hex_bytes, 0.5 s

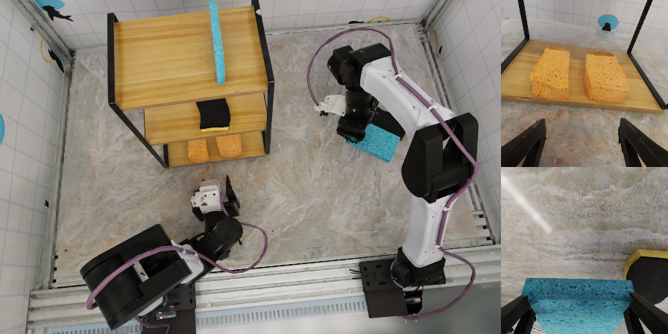R 270 787 361, 24 96 -15, 44 3 90, 67. L -97 803 227, -7 26 96, 98 -16 11, 60. Camera 873, -1 95 32, 100 1 0

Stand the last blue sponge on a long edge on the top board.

89B63A74497A99FA4F69F8309C866B67A85964060A
